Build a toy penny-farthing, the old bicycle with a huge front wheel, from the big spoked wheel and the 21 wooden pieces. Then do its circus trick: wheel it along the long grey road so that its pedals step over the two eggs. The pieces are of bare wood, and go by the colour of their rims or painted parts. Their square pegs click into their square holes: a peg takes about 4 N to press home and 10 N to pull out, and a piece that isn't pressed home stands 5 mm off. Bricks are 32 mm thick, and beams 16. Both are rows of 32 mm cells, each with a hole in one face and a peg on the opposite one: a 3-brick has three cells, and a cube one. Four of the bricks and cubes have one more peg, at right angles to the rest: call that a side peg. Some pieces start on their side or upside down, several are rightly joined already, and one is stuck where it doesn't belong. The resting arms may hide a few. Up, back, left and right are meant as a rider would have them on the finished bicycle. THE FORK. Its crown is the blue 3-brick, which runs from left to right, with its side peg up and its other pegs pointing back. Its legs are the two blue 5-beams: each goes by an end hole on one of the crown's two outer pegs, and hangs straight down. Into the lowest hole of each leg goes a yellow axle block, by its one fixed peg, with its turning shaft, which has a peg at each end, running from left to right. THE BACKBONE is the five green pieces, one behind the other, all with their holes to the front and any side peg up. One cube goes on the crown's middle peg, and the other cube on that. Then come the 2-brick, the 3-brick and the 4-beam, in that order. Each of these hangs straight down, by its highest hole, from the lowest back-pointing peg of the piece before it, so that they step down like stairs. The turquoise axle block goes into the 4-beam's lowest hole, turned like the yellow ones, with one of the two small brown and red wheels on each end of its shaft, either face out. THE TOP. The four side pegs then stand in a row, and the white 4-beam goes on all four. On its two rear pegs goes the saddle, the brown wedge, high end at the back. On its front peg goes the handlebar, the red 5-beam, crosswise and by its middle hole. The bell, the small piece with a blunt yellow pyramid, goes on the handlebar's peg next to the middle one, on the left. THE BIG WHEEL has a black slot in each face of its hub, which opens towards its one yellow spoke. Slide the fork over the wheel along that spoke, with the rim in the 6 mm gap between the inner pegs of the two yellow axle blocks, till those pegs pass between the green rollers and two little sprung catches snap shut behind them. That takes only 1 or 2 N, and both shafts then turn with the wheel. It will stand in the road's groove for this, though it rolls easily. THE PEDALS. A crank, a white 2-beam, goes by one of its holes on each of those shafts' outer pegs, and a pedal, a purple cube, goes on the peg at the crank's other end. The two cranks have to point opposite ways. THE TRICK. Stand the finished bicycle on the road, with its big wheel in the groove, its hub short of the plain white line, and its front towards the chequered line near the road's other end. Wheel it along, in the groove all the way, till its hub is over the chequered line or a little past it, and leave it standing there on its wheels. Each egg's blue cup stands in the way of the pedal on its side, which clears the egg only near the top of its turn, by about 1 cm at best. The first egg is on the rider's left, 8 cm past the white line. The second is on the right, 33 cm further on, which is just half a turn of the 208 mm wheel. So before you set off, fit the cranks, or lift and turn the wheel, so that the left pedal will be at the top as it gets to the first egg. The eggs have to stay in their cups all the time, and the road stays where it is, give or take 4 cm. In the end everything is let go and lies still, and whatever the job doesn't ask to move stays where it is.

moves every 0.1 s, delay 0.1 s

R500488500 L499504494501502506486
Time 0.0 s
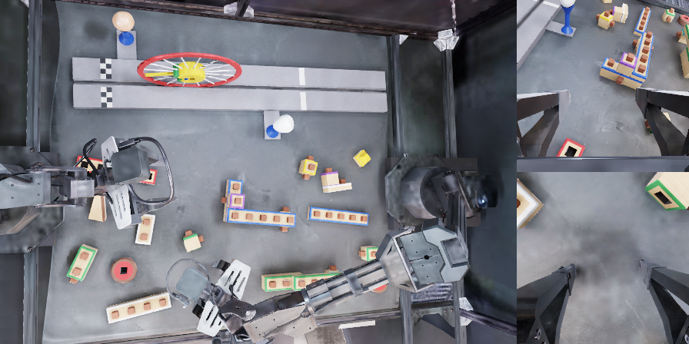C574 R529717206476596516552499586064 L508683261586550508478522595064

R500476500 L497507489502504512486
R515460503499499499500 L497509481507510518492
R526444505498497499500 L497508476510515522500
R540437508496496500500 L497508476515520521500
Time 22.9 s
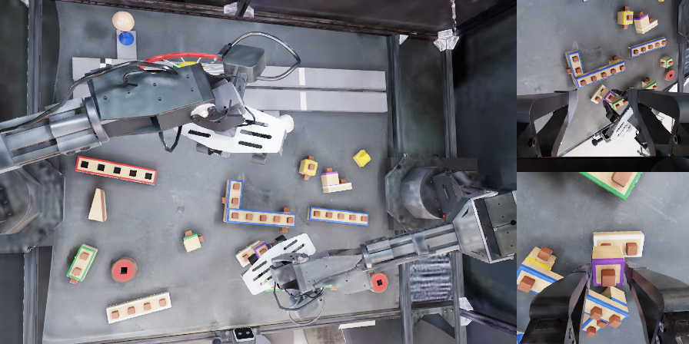C574 R558704223499600499414499449030 L534646270547587488416549524049

L448463520515495486500
L438478520514493489500
L434488520513492491500
L433494519514490491500
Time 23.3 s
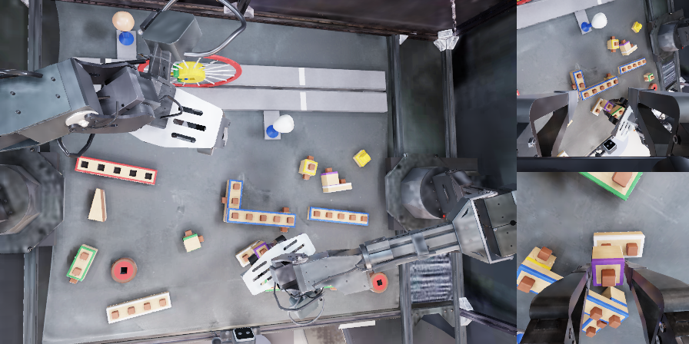C574 R558704223499600499414499449030 L514632275562578506424558528049

L433496519515488491500
L434497519516486490500
L434499520517484490500
L450517512516491495500
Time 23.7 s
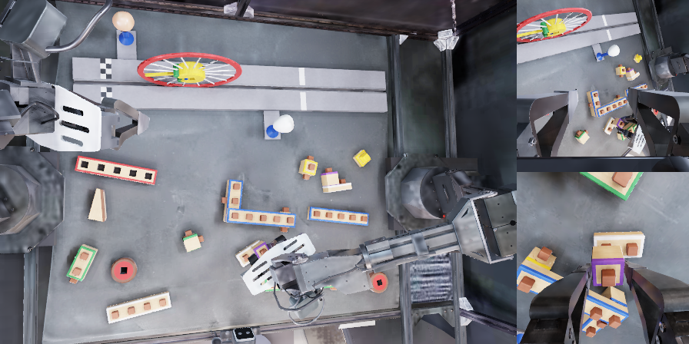C574 R558704223499600499414499449030 L489628279569566530428563528049

L466536505514498502500
L496551494506509511500
L518557487500516518500
L528553483496517520500
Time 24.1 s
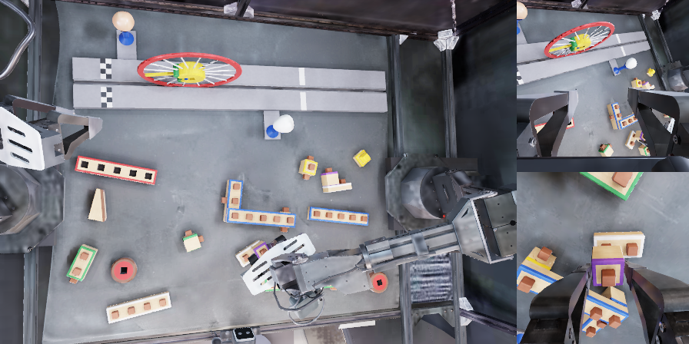C574 R558704223499600499414499449030 L478639279568563538427558535049

L527550484495515520500
L521539490495510517500
L517532493496507514500
L511520497498504509500
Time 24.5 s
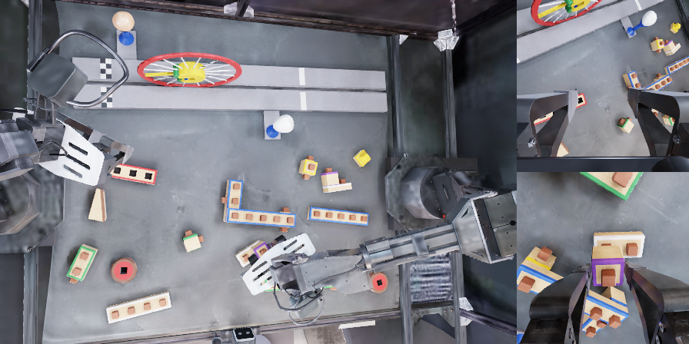C574 R558704223499600499414499449030 L487654273559577523423546544049

L507511499499503506500
L504506501500501503500
L503505502
L503504503
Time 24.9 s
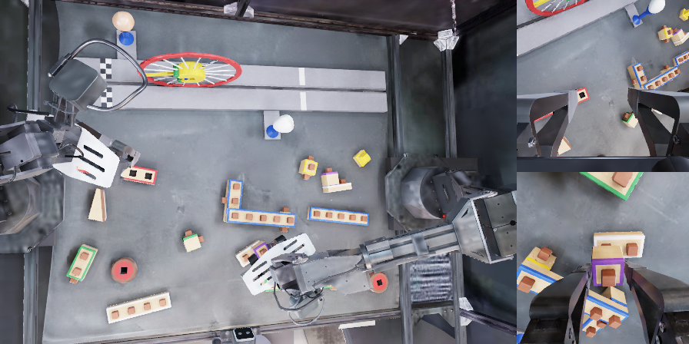C574 R558704223499600499414499449030 L488657272556580520422543546049

L502504503
L502503502
L501502501
hold
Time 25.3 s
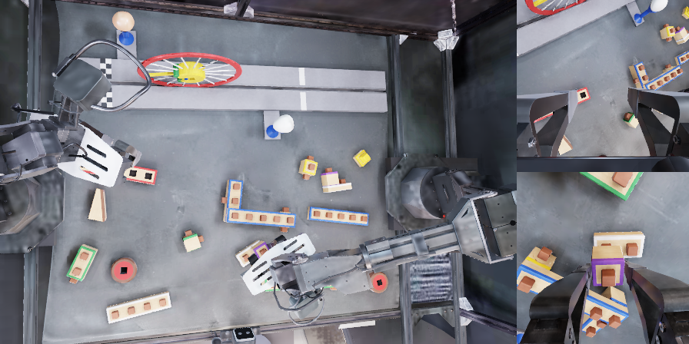C574 R558704223499600499414499449030 L489658272555581520422542546049

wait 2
R501503500
R501505499499500499490
R501504499
R501503499
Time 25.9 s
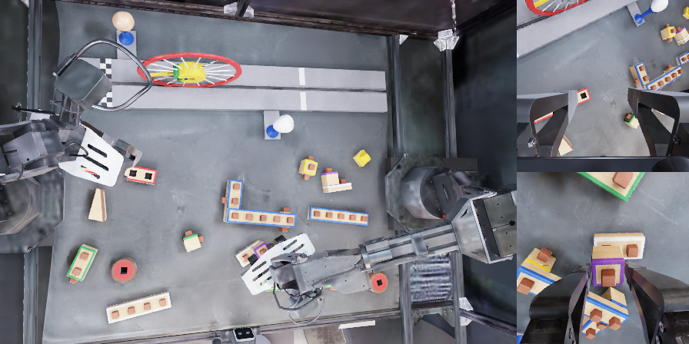C574 R558705222499600499414499449030 L489658273555581520422542546049

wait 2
R500502500
R500503500
R501504500
R501504500
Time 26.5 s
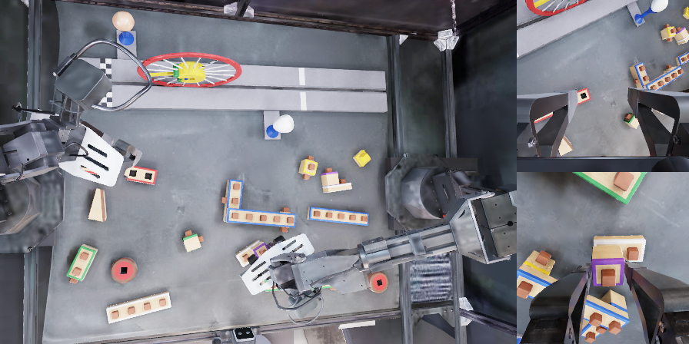C574 R558706222500600498414499449030 L489658273555581520422542546049

R501503500
R501502500
hold
hold
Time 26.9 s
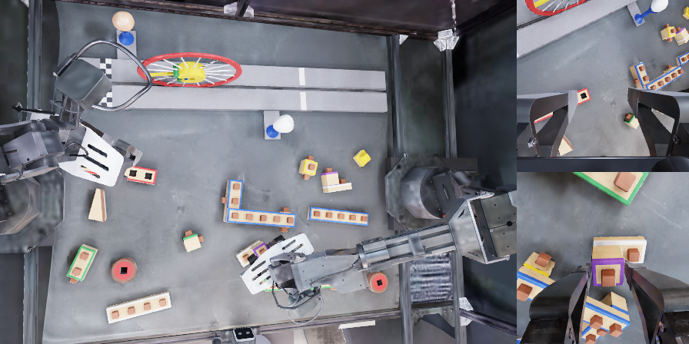C574 R558707222500600498414499449030 L489658273555581520422542546049

hold
R501505500
R502510501500501499490
R503513501500501498490
R504515501
R504512502
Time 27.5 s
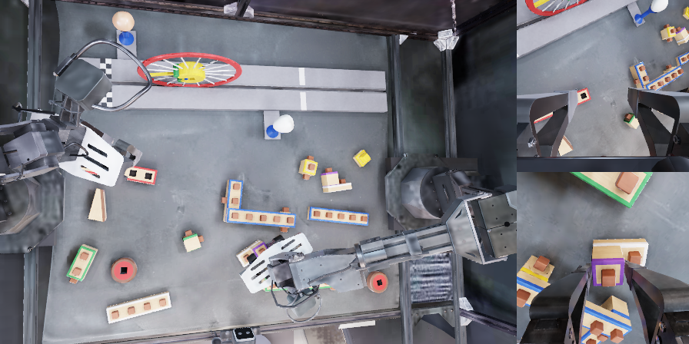C574 R558709222500600498414499449030 L489658273555581520422542546049

R503510502
R503510502
R503510502
R500502501
R497492501500500501490
R498494501
R498495501
R498495501
R498495501
R498495501
R498495501
R498495501
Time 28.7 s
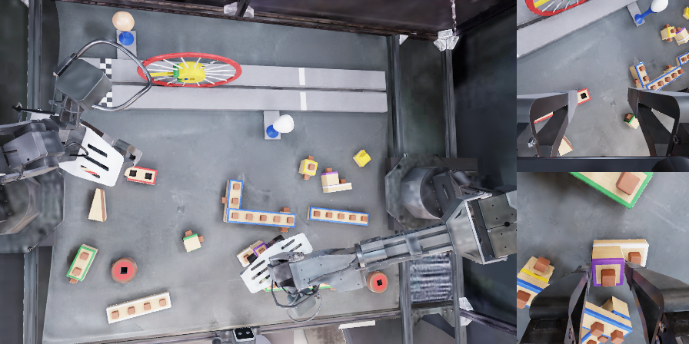C574 R558709222500600498414499449030 L489658273555581520422542546049

R498496501
R498496500
R498496500
R498496500
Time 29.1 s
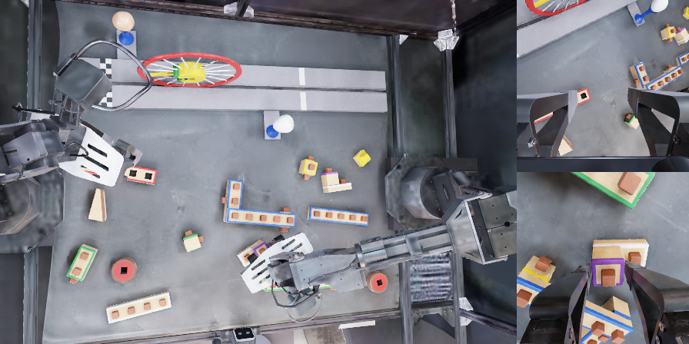C574 R559709222500600498414499449030 L489658273555581520422542546049

R499498500
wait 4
R499502500
R499505500
R500505500500500500514
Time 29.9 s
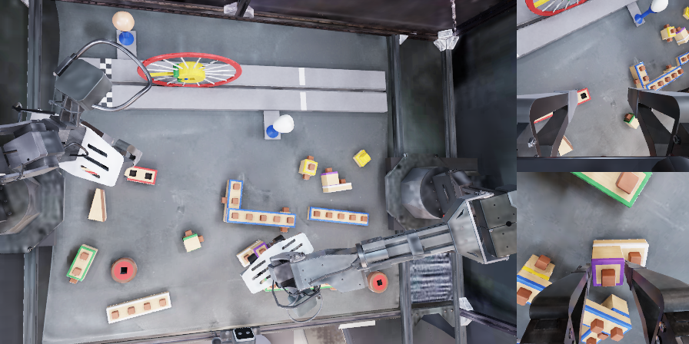C574 R558708222499600498414498449030 L489658273555581520422542546049

R501504500500500499513
R502504500500500498511
R502504501
R501492501
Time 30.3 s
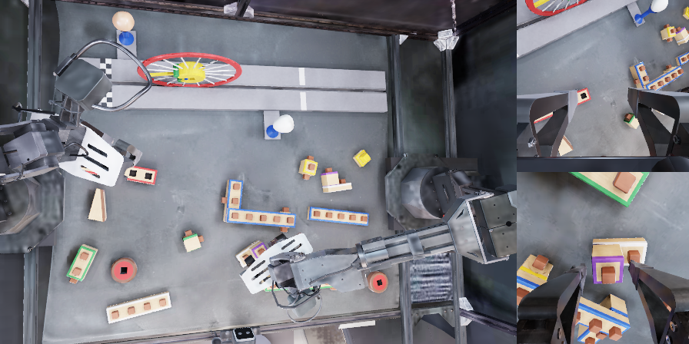C574 R558708222499600498414498449042 L489658273555581520422542546049

R502480502
R514475520501507499508
R525474538501515499508
R536486555501522497505
